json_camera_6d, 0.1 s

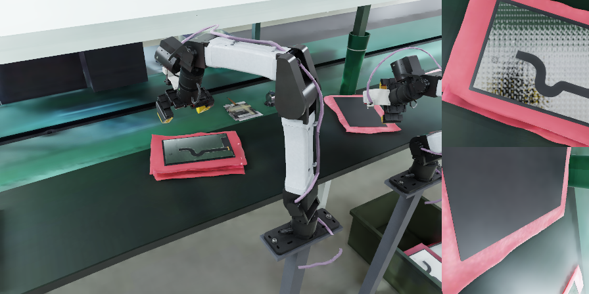R 567 -152 1170, 0 9 100, -1 -100 9, 94. L -107 -95 962, -22 50 84, 86 -31 41, 94. Camera 693, 0 -81 -59
{"right": {"position": [0.567, -0.152, 1.170], "rotation": [-1.000, 0.014, -0.006, -0.015, -0.996, 0.087], "gripper": 0.094}, "left": {"position": [-0.107, -0.095, 0.962], "rotation": [-0.465, -0.806, 0.366, 0.859, -0.310, 0.408], "gripper": 0.094}}

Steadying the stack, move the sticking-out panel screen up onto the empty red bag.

{"done": true}
